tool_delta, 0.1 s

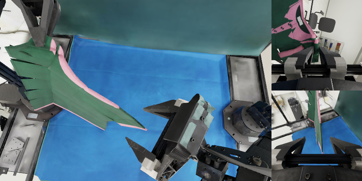R 15 385 88, -75 48 46, 51 -2 86, 68. L -155 257 207, 16 42 -89, 17 -90 -40, 11. Camera 852, 2 92 40, 100 -2 0

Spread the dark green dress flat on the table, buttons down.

R501506520500499499500 L500500500500500500489
